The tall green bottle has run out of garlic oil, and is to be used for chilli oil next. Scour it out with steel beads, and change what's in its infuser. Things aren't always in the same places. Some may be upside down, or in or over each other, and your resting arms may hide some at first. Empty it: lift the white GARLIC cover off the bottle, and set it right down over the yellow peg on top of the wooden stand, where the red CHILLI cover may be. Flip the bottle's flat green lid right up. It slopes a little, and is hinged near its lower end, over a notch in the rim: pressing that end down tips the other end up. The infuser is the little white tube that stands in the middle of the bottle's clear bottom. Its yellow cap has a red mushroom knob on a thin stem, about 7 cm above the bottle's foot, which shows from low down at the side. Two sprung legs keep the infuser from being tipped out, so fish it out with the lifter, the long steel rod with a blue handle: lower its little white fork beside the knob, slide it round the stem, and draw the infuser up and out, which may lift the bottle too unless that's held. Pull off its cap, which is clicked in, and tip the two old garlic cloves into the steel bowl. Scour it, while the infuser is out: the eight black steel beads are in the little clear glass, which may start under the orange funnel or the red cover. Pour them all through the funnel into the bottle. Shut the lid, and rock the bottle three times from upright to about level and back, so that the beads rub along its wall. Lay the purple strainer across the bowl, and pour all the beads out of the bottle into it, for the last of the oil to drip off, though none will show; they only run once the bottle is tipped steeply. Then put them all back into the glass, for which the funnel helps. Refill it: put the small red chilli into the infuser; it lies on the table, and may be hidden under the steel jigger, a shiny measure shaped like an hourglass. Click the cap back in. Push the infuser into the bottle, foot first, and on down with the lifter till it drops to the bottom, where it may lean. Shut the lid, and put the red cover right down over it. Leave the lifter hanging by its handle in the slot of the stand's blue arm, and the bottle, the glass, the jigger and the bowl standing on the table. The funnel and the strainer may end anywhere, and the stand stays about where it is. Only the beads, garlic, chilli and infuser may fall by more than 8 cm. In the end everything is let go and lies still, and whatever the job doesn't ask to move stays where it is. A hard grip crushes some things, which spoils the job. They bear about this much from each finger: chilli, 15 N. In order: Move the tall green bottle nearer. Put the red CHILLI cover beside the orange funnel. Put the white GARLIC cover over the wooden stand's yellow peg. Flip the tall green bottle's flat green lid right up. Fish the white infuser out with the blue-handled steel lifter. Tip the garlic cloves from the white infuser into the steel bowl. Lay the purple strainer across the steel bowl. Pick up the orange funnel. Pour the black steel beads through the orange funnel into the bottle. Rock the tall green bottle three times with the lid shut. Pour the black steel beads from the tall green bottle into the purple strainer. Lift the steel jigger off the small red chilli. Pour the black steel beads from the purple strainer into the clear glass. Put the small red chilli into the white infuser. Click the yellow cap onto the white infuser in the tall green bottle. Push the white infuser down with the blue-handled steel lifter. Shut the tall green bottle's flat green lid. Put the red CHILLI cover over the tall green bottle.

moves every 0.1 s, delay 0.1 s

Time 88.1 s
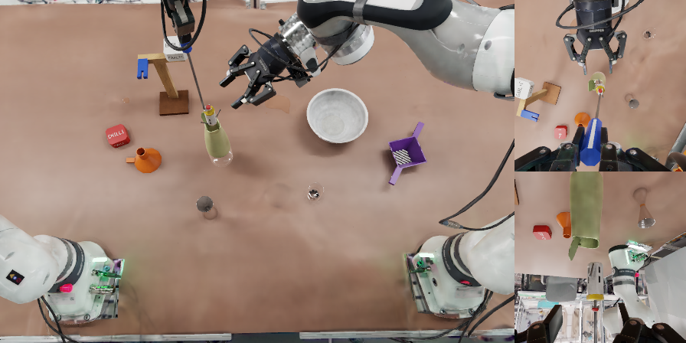C570 R475679360423550461545500411060e605604307 L464622356500600500541500409018e383598287

R499523497500504493500
R499519500499503494500
R497514501499503496500
R495512500499503496500
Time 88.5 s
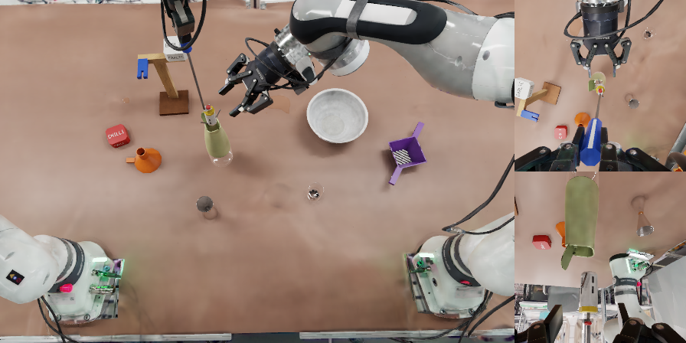C570 R475684358425554463544499410060e605604305 L464622356500600500541500409018e383598287

R494513500499503496500
R493514499499503495500
R494512500499503496500
R495510501499503496500
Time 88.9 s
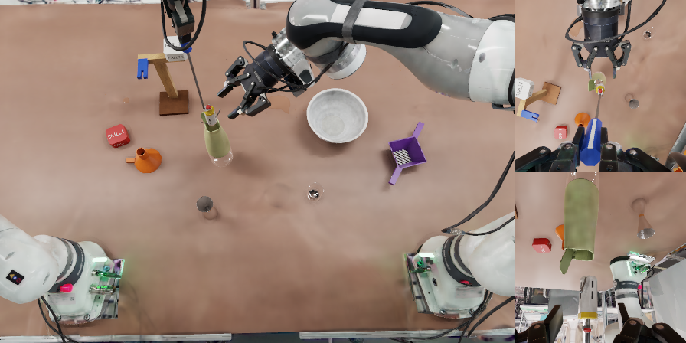C570 R474686358425556464543499410060e604604305 L464622356500600500541500409018e383598287

R497508502499503497500
R498506502499503497500
R498506502499503498500
R498506502499502498500
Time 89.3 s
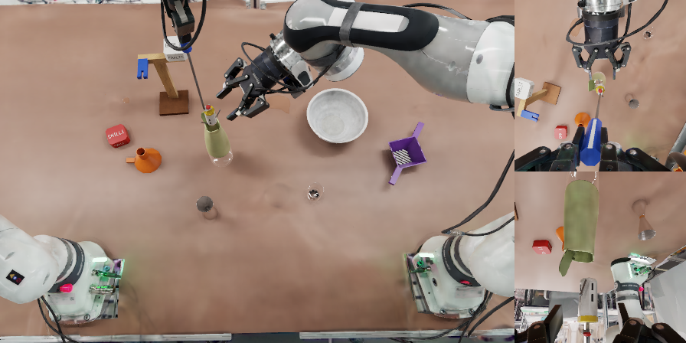C570 R474686358425556464542499409060e603604306 L464622356500600500541500409018e383598287

R498506501
R499504501
R499502501
hold
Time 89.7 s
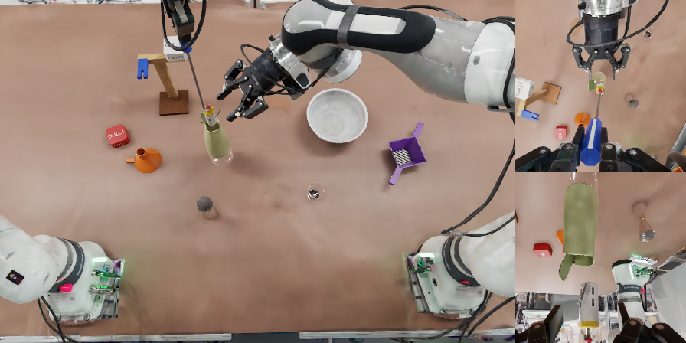C570 R473688358426557465541497409060e603604306 L464622356500600500541500409018e383598287

hold
R500499501
R500499501
R500499501
R500499501
R499499501
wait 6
R495502499500499499500
R490504498500497498500
R484508496499497498500
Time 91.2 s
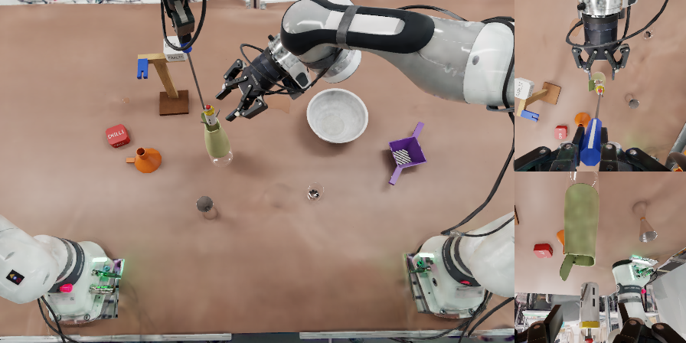C570 R473688358427558465542498409060e602605306 L464622356500600500541500409018e383598287

R481510495499497498500
R482511495
R485510496
R488507498
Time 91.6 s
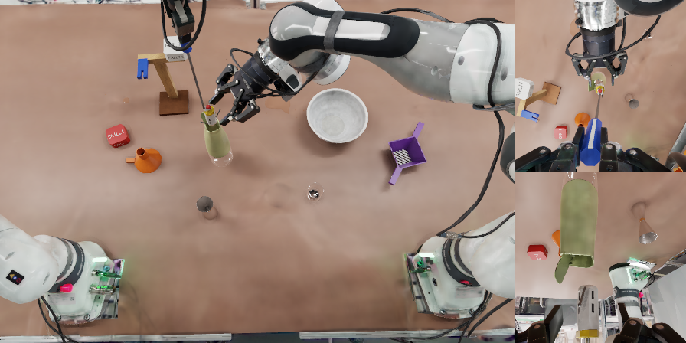C570 R468691356429559462545497411060e599607308 L464622356500600499541500409018e383598287

R490506498
R491505498
R493503498
R493503498
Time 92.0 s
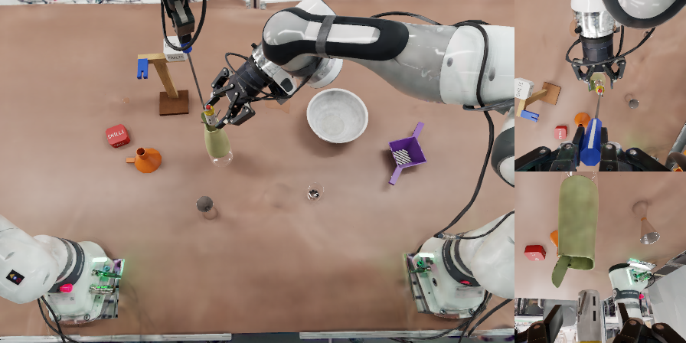C570 R466693355429559462545497411060e597608309 L464622356500600499541500409018e383598287

R492503498
R494502499
R495501499
R496500500
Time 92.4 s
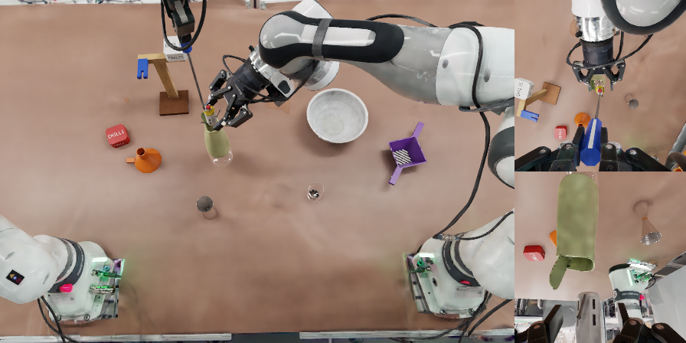C570 R464694354429560462545497411060e597609310 L464622356500600499541500409018e383598287

R497499500
R497499500
R498499500
hold
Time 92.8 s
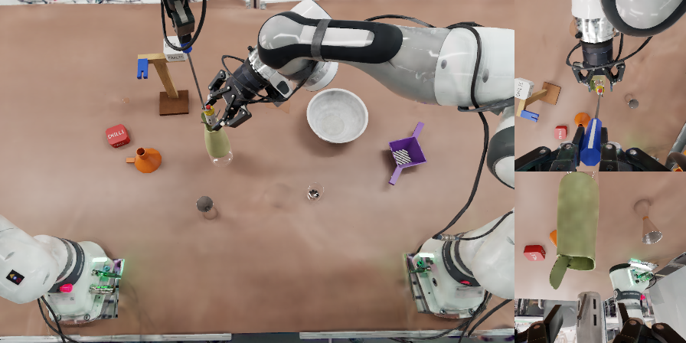C570 R464694354429560462544497410060e596609310 L464622356500600499541500409018e383598287

hold
hold
hold
hold
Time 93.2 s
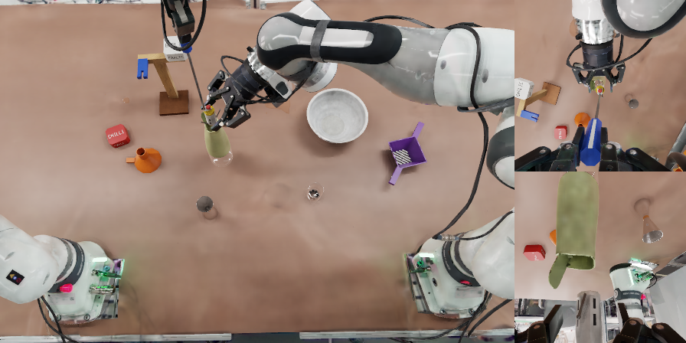C570 R463694354429560463544496410060e596609310 L464622356500600499541500409018e383598287

hold
hold
hold
hold
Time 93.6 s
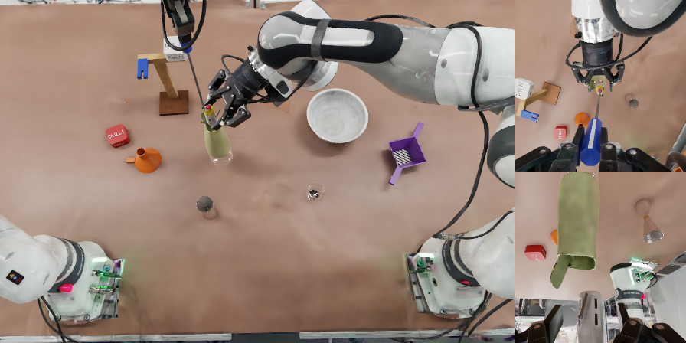C570 R464694355429559463544496410060e596609310 L464622356500600499541500409018e383598287

R500500499500500500460
R500500499500500500460
R500500499500500500460
R500500499500500500460
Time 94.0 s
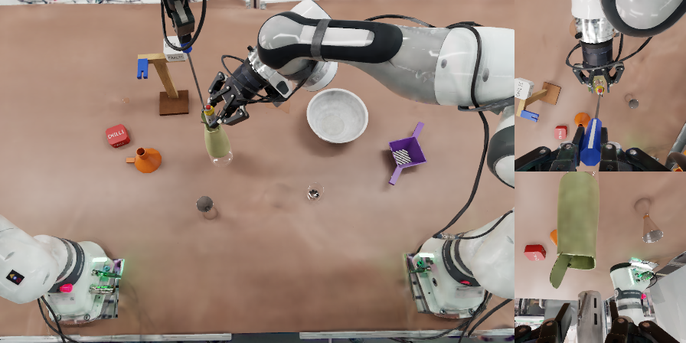C570 R463694354429559463544496410026e596609310 L464622356500600499541500409018e383598287

R501500499500500500474
R501500499500500500474
R501500499500500500474
hold
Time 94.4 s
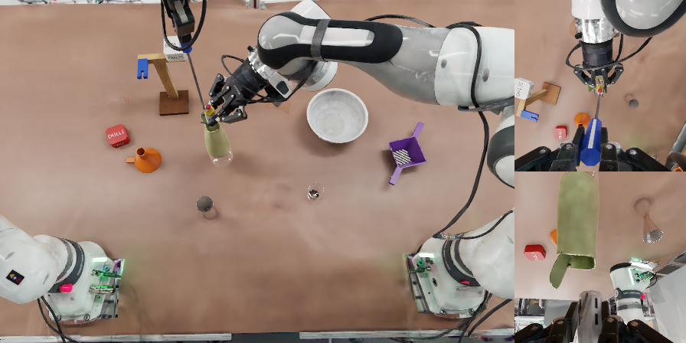C570 R463694354429559463544496410026e597609310 L464622356500600499541500409018e383598287

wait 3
L500493500
L500488500
L500484500
R501501500 L501484500
R503504500 L502484501
R503507500 L502484501
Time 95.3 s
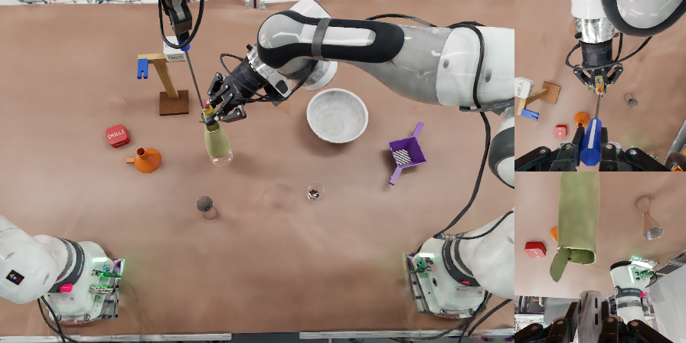C570 R463692354428559463544498410026e597609310 L463620356500600499541499409018e384598288

R503509500 L502483502
R503510500 L501481502
R504511501 L501479502
R504513501 L501480502
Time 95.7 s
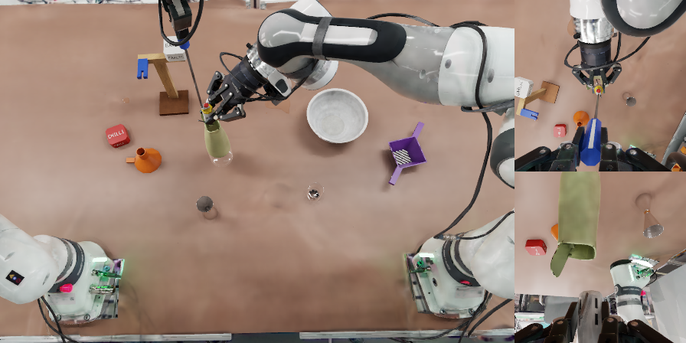C570 R462690354428558463544498410026e597609309 L463619356500600498540498409018e385599289

R505515501 L502482501
R505517501 L502484501
R506518501 L501485501
R506518501 L501485501503499500490
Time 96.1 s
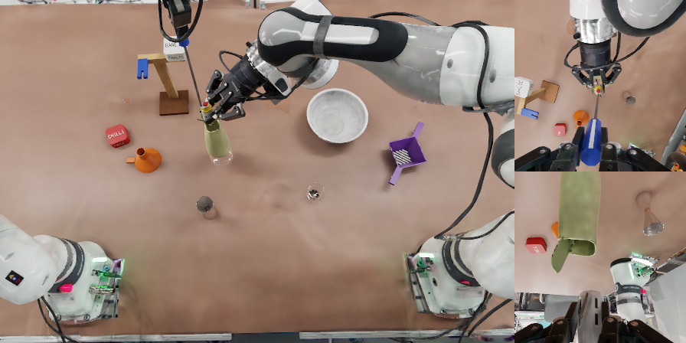C570 R462690354428558463544498410026e597609309 L463618356499600497540498408018e386599291

R506518501 L501485501503499500490
R505517502 L500487501503499500490
R501507503 L500497503
R498496503 L501506505
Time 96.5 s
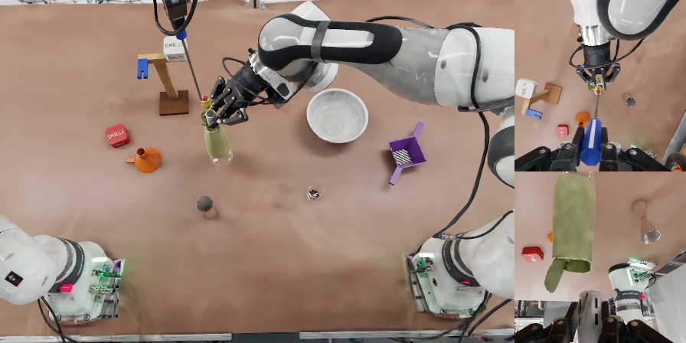C570 R464697354429560462543494410026e596609310 L463611355501600501540500408018e387600291

R497490502 L502511505
R497489501 L502509503
R498491500 L500505501
R500494499
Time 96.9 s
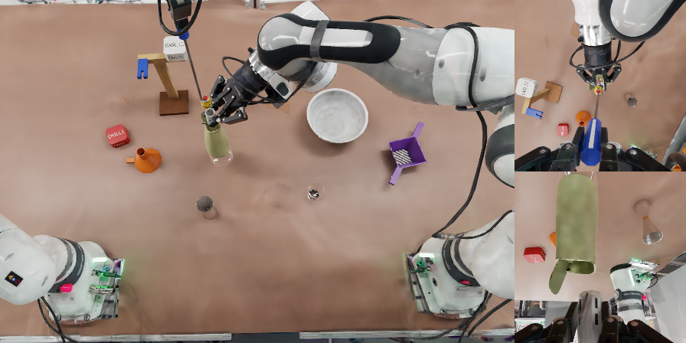C570 R463695355429559463543496410026e596609310 L464615357499600499541499409018e388600293

R501497498 L497496498
R501500498 L497496498
R501501497 L497497498
R501502497 L496498498
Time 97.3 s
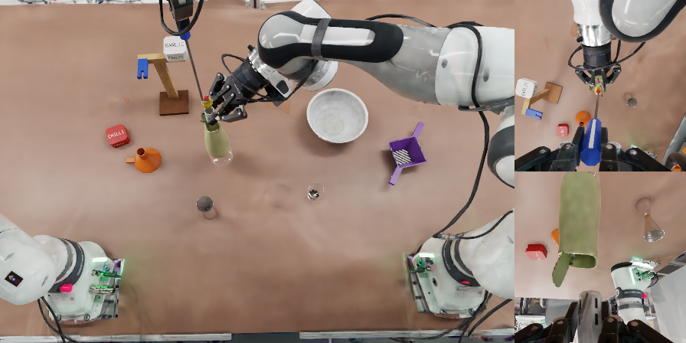C570 R463694355428559463544497410026e597609310 L464614356500600500540500409018e388600293

R501502498 L497499499
R501502498 L497501499
R501502498 L498502499
R501502498 L499503499
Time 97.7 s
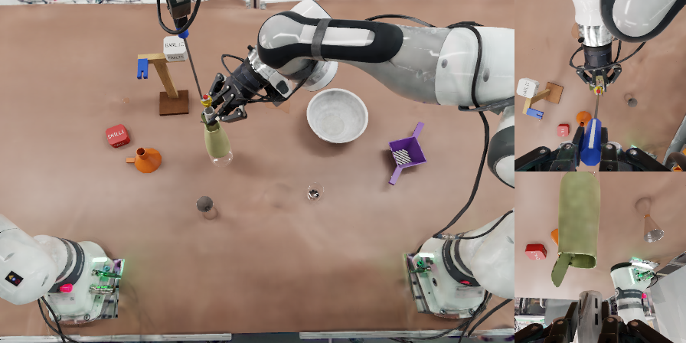C570 R463694355428559463544497410026e597609310 L464613356500600500541500409018e388600292

R501502499 L499503499
L499503499
L499502499
hold
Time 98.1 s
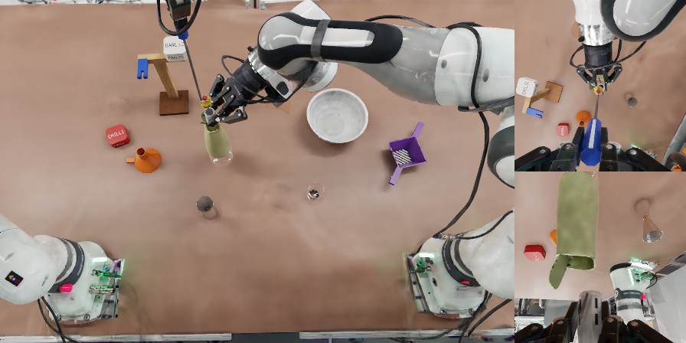C570 R464694354429559463544496410026e596609310 L464614356499600500541500409018e388600292

hold
hold
L501499501
L502500502
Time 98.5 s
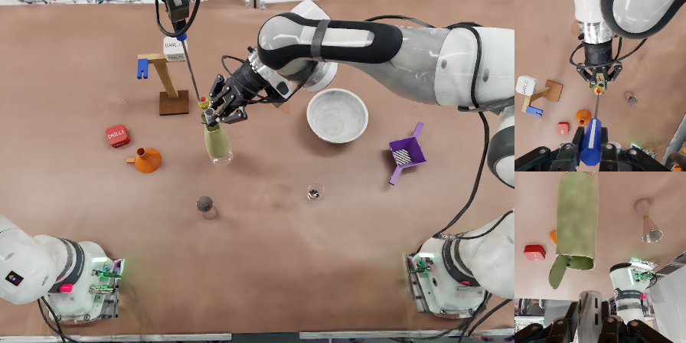C570 R464694354429559463544496410026e596609310 L463614356499600500541500409018e387600292

L502500502
L502500501
hold
hold
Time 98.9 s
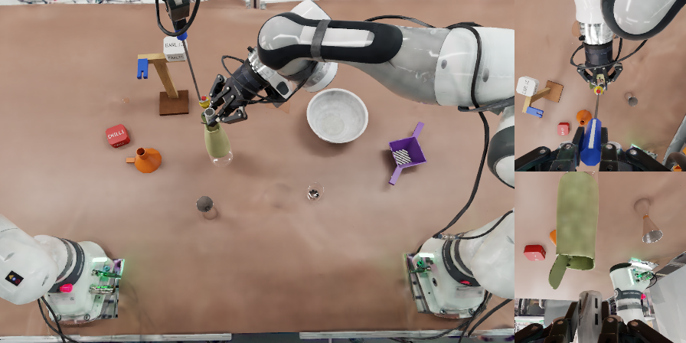C570 R464694354429559463544496410026e597609310 L463614356499600500541500409018e387600291

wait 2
R513499507 L493503498500495500490
R527499513 L485506495500491500490
R539499519 L477508492500486500490
R536498516 L477506489499487500490
R539499515499501501490 L475510487499486499490
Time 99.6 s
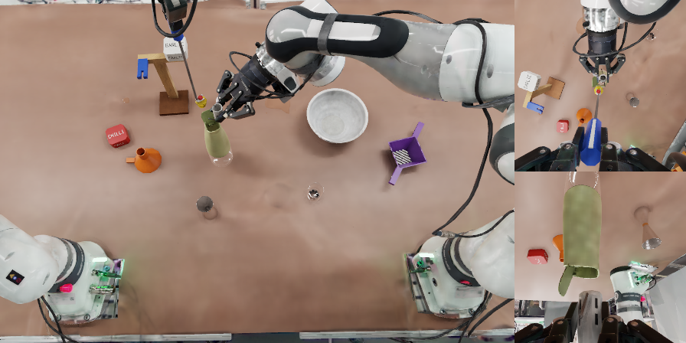C570 R471695360429560462544496410026e599608310 L460616356498600501548502412018e384598288

R539500513499502503490 L474514486499484499490
R543502513499503504490 L473519486499483499490
R534501509499503504490 L478517487499486499490
R535504508499504506490 L478521486499485498490
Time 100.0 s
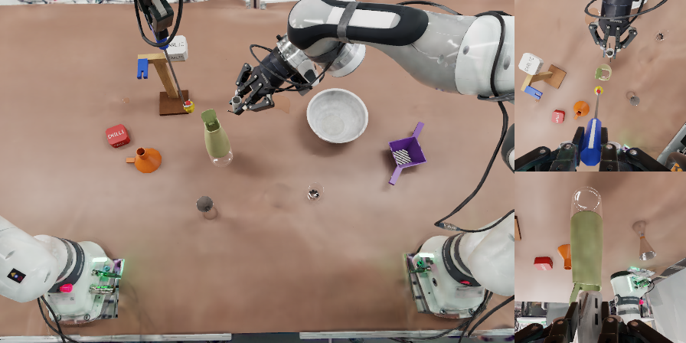C570 R483697365428559463544497410026e603606310 L453619354497600501559502419018e378596280

R534507507498506508490 L478525486499484498490
R538511508498507510490 L476530486499483498490
R533509506498506509490 L480525487499486498490
R535509507498507509490 L480528487499486498490
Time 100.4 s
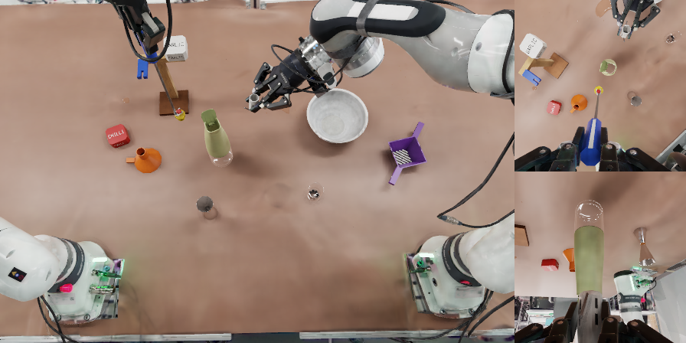C570 R493701368423553465540499408026e607605310 L447627352497600501569503428018e372595272

R535508508498508510490 L481530487499485498490
R538510510498508511490 L480535487499483497490
R532507507498507509490 L484528488499486497490
R533508509498507509490 L485530488499486497490
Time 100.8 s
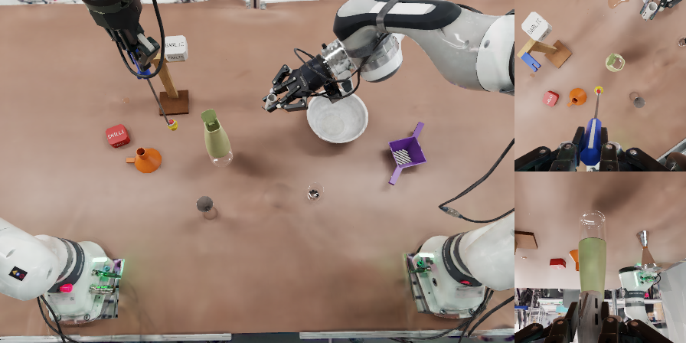C570 R504706372417546469535500406026e610604310 L441637350496600501578504438018e368595264

R534508510498508509490 L486531488500485497490
R537510511498508510490 L487536488500484497490
R530508509499507509490 L490529489499487497490
R532509510498508509490 L490530489499487497490
